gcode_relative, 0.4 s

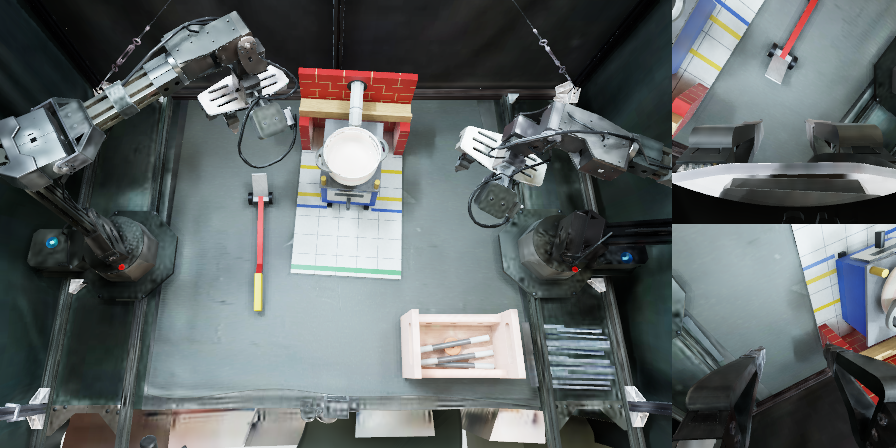R 92 -245 238, 9 22 -97, 36 90 24, 51. L 194 178 246, -8 13 -99, -54 83 16, 36. Camera -256 16 965, 33 -1 -95, -1 -100 1

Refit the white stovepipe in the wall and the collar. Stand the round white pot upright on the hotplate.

T1 G91 G1 X0.0 Y0.0 Z0.0 A0.0 B0.0 C0.0 S51.8
T2 G91 G1 X0.1 Y0.0 Z-0.7 A0.0 B0.0 C0.0 S36.4
